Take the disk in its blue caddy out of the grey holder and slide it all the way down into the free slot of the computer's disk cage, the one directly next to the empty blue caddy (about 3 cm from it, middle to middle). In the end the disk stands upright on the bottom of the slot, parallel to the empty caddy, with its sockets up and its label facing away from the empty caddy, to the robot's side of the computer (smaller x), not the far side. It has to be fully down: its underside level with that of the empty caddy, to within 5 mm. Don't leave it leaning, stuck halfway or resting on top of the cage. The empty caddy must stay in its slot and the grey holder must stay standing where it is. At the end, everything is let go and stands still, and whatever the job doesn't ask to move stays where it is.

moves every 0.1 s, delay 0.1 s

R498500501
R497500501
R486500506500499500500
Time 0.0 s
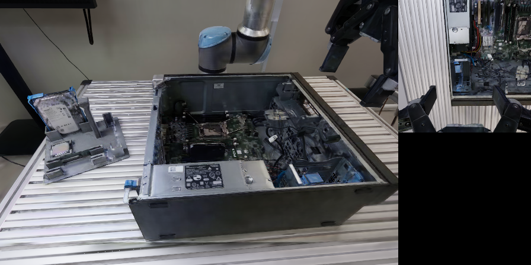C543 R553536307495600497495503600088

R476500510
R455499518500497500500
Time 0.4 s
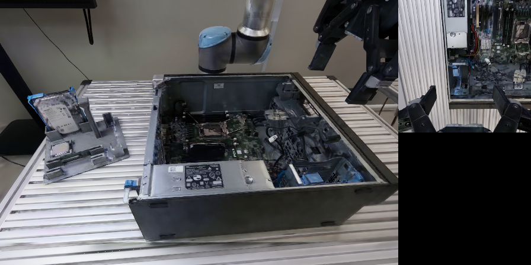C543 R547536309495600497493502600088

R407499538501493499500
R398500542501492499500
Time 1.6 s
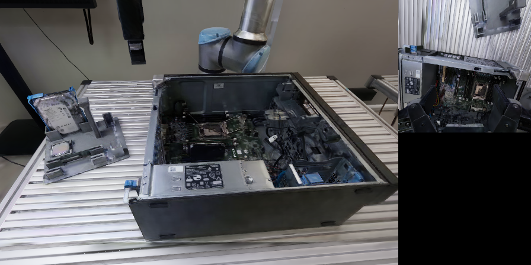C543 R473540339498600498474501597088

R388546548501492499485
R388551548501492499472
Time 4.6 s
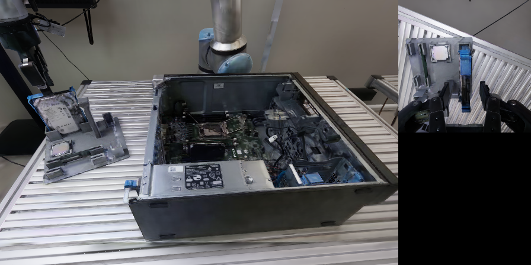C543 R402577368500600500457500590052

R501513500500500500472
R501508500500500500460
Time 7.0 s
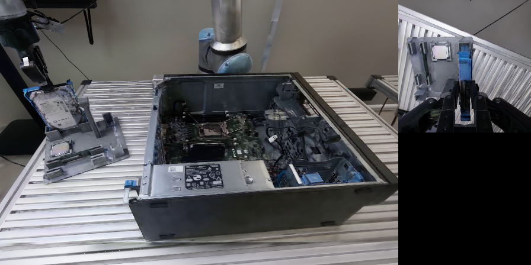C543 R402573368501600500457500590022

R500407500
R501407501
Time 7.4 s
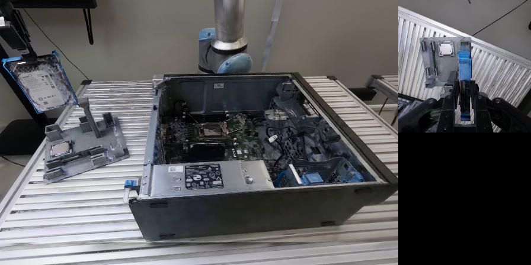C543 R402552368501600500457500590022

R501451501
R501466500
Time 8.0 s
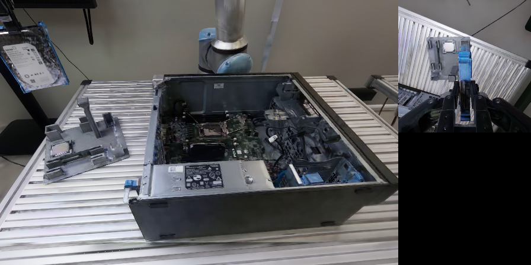C543 R402538368501600500457500590022

R501497500
R500498500
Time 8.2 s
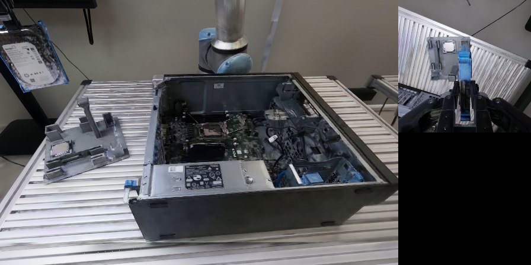C543 R402537368501600500457500590022

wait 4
R502498500
R503497499500498500490
R511492496500494500490
R519489493500490500490
R535485487500482500490
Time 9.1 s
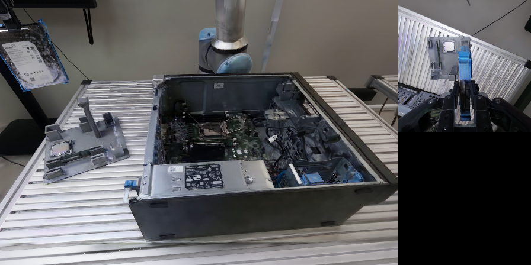C543 R403536368500600500456500590022

R550483480500474500490
R568486474500466500490
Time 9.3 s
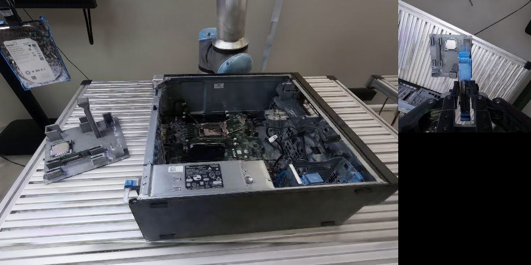C543 R406534367500600500450500587022

R582490469500459500490
R592494465500453500490
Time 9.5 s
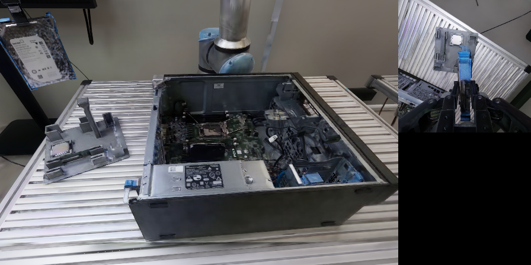C543 R413532364500600500440500580022

R600497463500450500490
R604499461500448500490
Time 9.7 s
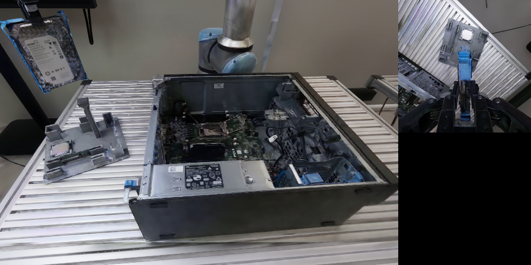C543 R424531360500600500426500567022

R606501461500447500490
R607501461501447500490
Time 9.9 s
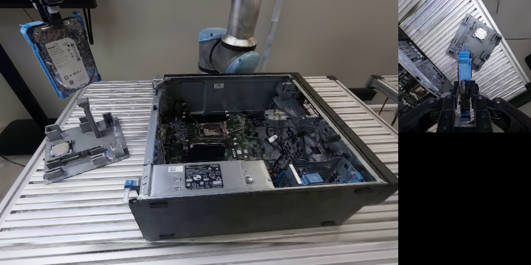C543 R436531356500600500413500550022

R608502461501446500490
R608502461501446500490
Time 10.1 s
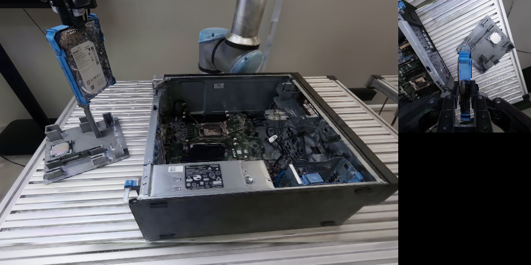C543 R448531351500600500405500530022

R608502462500446500490
R608502462500446500490
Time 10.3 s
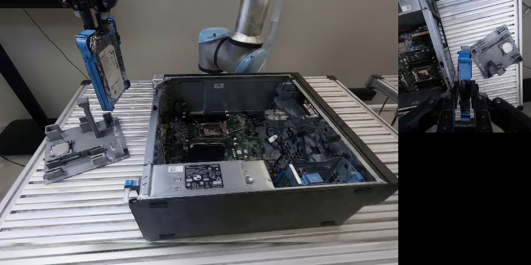C543 R461531346500600500400500508022

R608501462500447500490
R608501462500447500490
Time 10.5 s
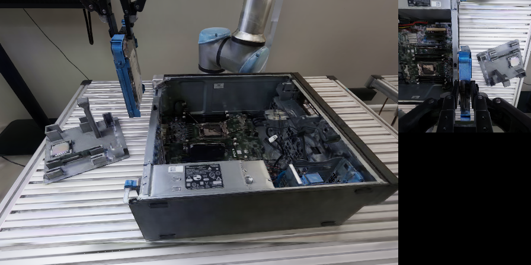C543 R473531341500600500401500486022

R608501462500447500490
R608501461500446500490
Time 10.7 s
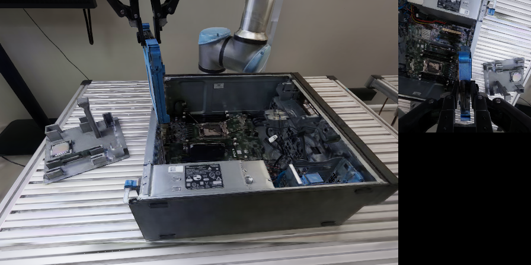C543 R486531337500600500407500464022

R607501461500446500490
R607501461500446500490
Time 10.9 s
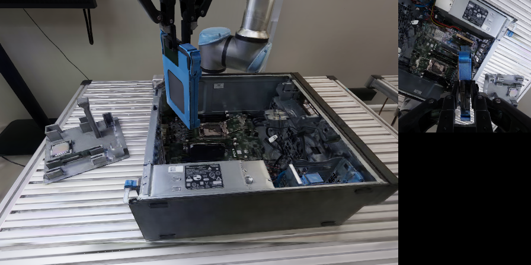C543 R499531332500600500417500445022

R607501461500446500490
R608501461500447500490
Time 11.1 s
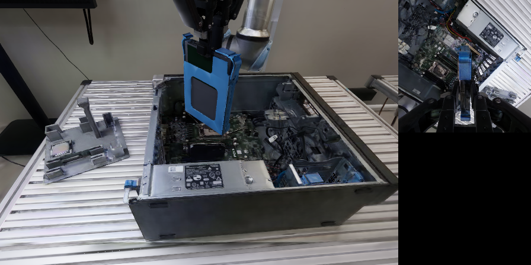C543 R511531327500600500431500428022

R608501461500447500490
R606501461500449500490
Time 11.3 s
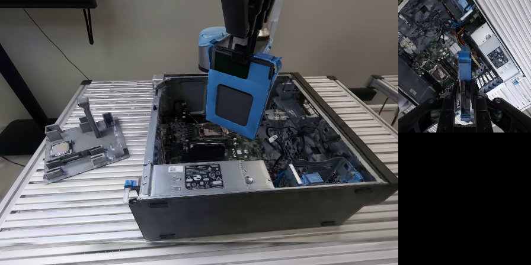C543 R524531322500600500449500414022

R605501462500451501490
R596502466500457501490
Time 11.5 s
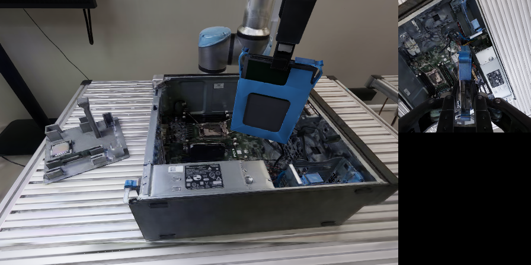C543 R536531318500600500468500405022

R587504470500463501490
R570509476500472500490
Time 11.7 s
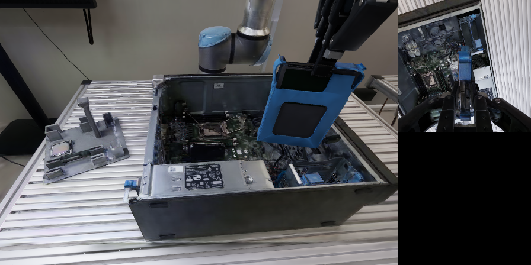C543 R548531313500600500486500401022

R556513481500480500490
R539517487500488500490
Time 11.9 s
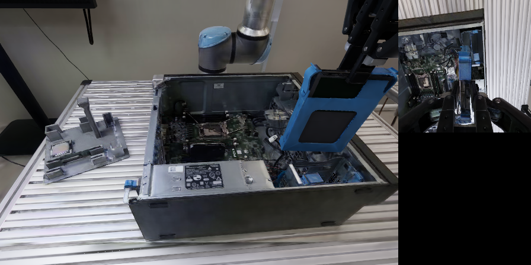C543 R557532310500600500499500400022

R526519492500493500490
R516518496500496500490
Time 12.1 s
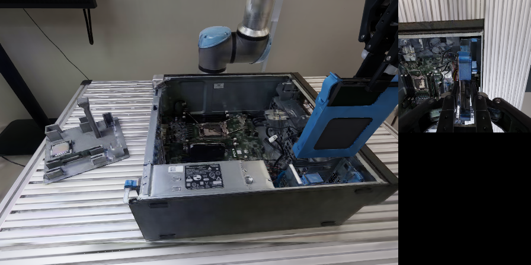C543 R562533308500600500505500400022

R509516498
R506513500
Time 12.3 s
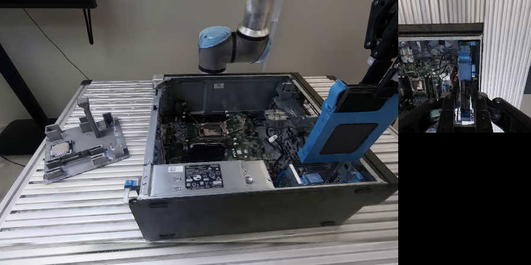C543 R564535307500600500507500400022

R504509500
R503506500
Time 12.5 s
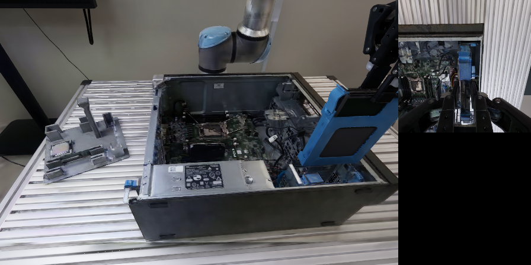C543 R564537307500600500507500400022

R503504501
R503503501
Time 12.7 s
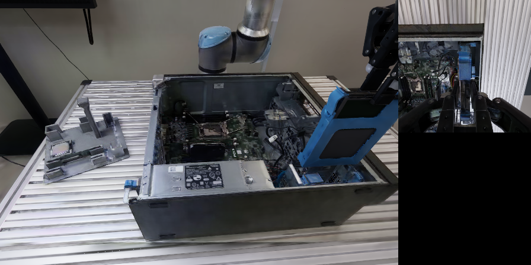C543 R564537307500600500507500400022

R502502501
R502502501
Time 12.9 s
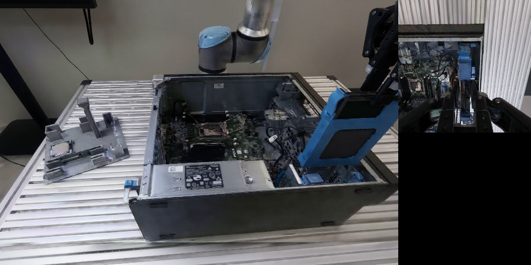C543 R565538307500600500508500400022

R502502501
R502501501
R502501501
R501501500
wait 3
R501501501
R501501502
R501504503
R501506503
R501508503
R500510503
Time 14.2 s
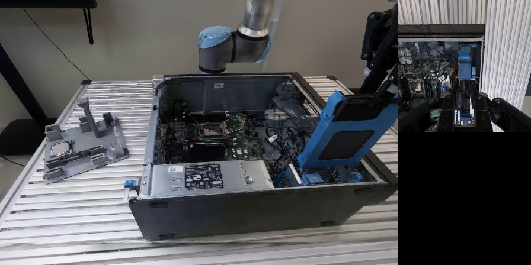C543 R565539308500600500508500400022

R500511502
R500512502
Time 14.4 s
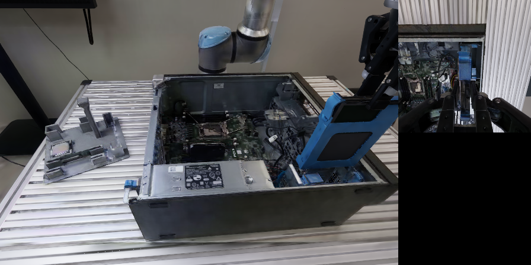C543 R565540308500600500508500400022

R500512501
R500513501
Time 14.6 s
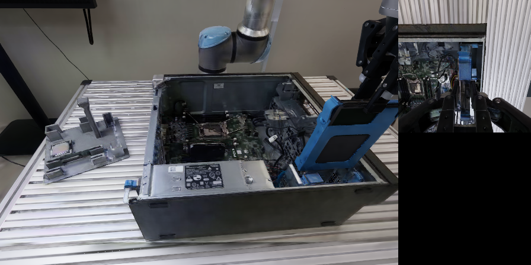C543 R565541308500600500508500400022

R500515501
R500517501
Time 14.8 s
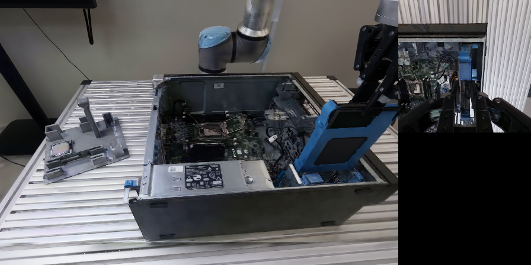C543 R565543308500600500508500400022

R500524501
R500530500
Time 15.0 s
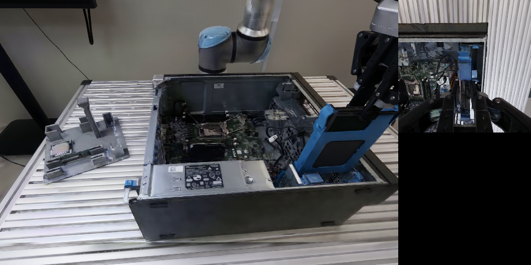C543 R565545308500600500508500400022

R500539500
R500547500
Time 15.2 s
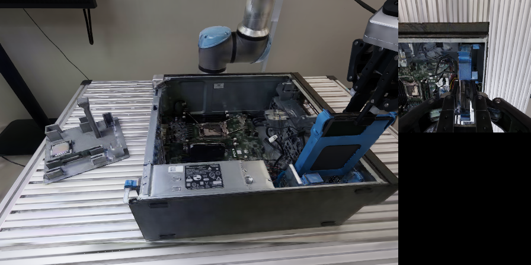C543 R565548308500600500508500400022

R500553501
R500557501
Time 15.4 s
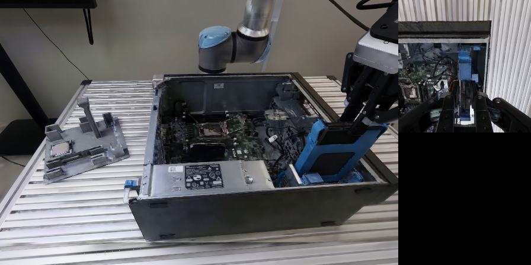C543 R565553308500600500508500400022

R500558501
R500557501
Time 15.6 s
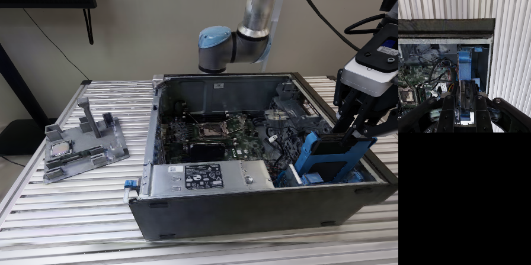C543 R565560308500600500508500400022

R500550501
R500543501
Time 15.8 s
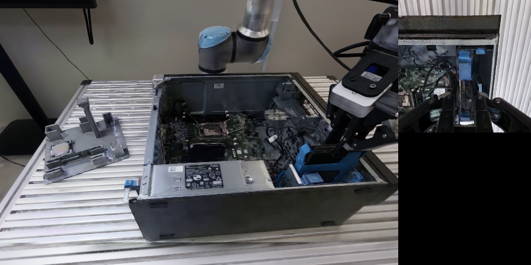C543 R565567308500600500508500400022

R500532501
R500523501
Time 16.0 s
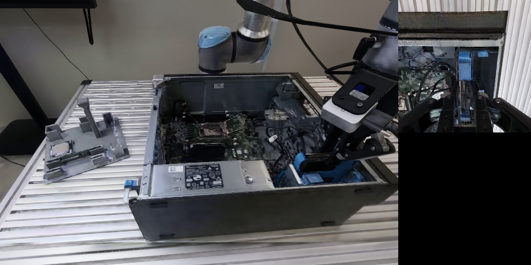C543 R565572308500600500508500400022

R500514501
R500508501
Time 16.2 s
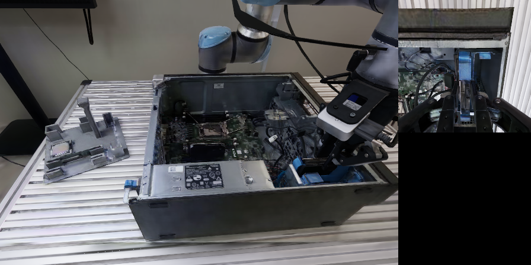C543 R565575308500600500508500400022

R500504500
R500502500
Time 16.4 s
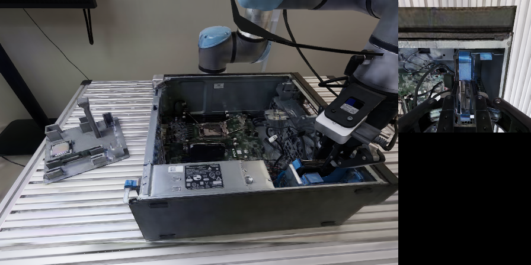C543 R565576308500600500508500400022

hold
hold
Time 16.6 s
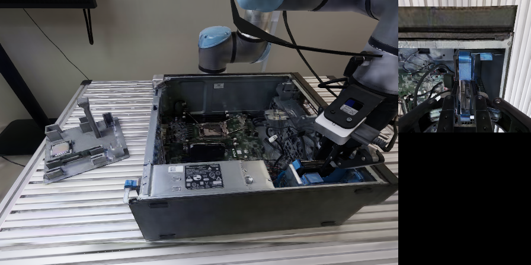C543 R565577308500600500508500400022

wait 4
R500500501500500500514
hold
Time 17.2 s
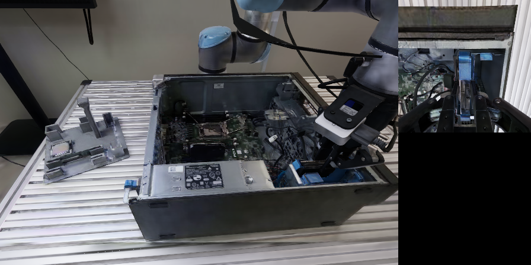C543 R565577308500600500508500400022

hold
R500499500
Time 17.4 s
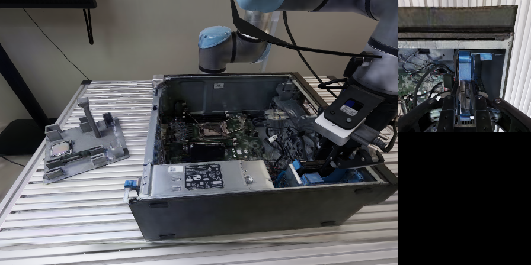C543 R565577308500600500508500400025

hold
R500499500500500500493
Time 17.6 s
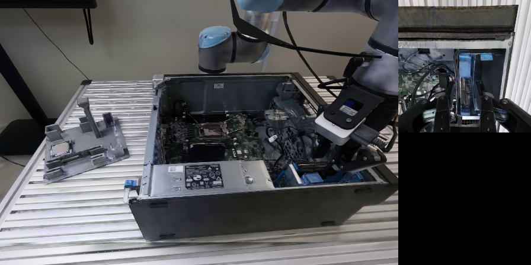C543 R565577308500600500508500400036

R500498500500500500493
R500498500500500500493
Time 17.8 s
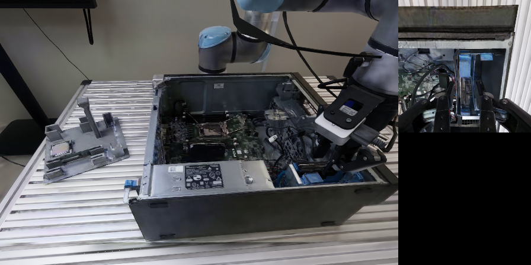C543 R565577308500600500508500400036

R500496500
R500493500
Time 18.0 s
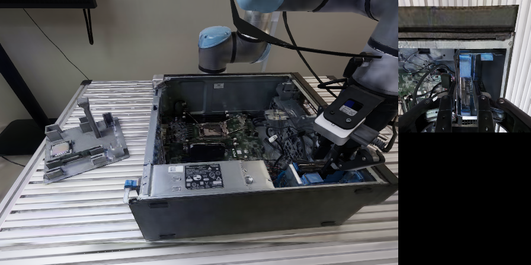C543 R565577308500600500508500400029

R500481500
R500469500
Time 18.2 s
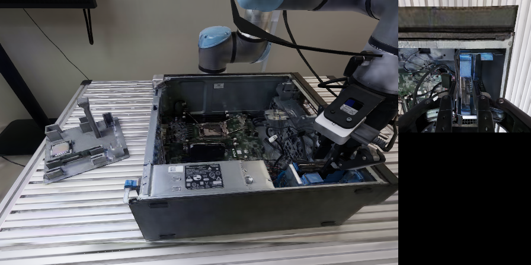C543 R565576308500600500508500400029

R500452500500500500508
R500439499500500500508
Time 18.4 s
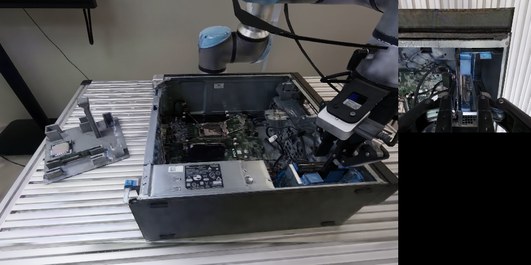C543 R565573308500600500508500400029

R500436500500500500523
R500437500500500500523
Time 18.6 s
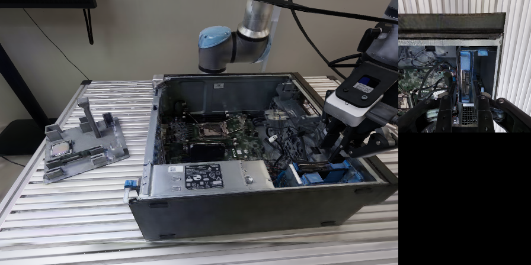C543 R565567308500600500508500400033

R500450500500500500516
R500463500500500500514
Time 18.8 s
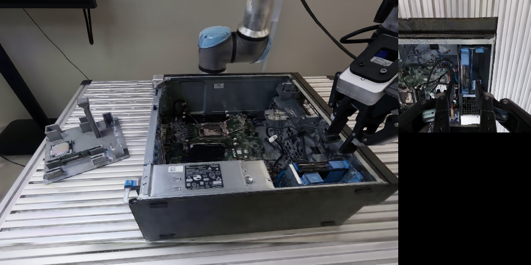C543 R565559308500600500508500400044

R500477500
R500487500
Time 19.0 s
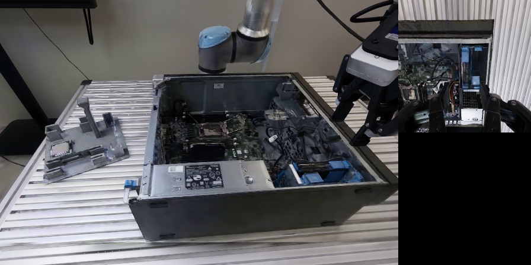C543 R565554308500600500508500400052

R500493500
R500496500
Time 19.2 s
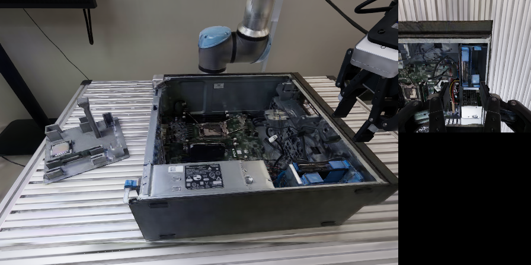C543 R565553308500600501508501400052

R500497500
R500498500
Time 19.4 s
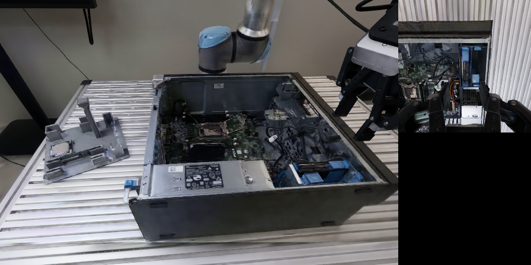C543 R565552308500600501508501400052

hold
hold
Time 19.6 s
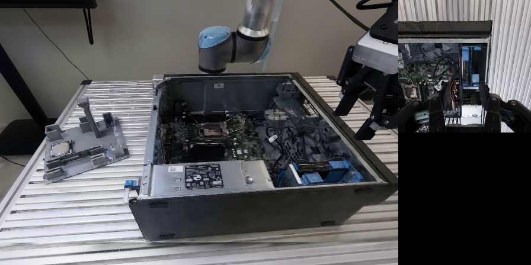C543 R565552308500600500508500400052

hold
hold
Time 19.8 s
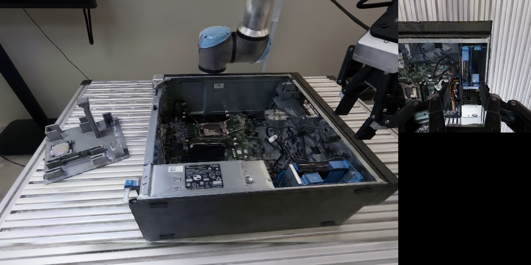C543 R565552308500600500508500400052

hold
hold
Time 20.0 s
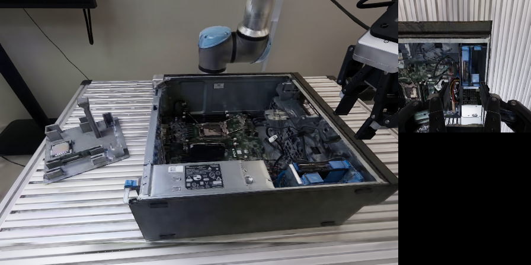C543 R565552308500600500508500400052

hold
hold
